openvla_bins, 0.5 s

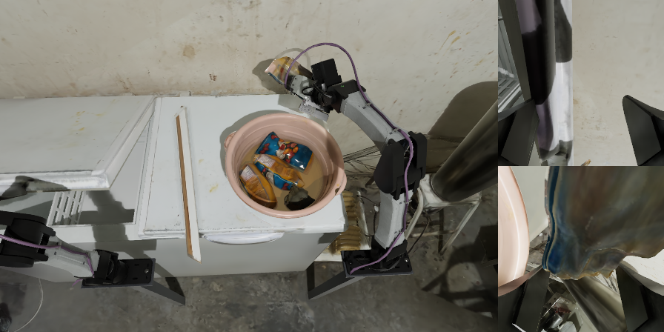R 263 -221 1035, -1 -20 98, 38 -91 -18, 73. L -773 65 787, -34 -76 55, -2 -58 -82, 87. Camera 1338, 1 -48 -88

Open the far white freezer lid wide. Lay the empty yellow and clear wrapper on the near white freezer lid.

137 82 156 154 125 91 94 126 82 104 131 127 129 255
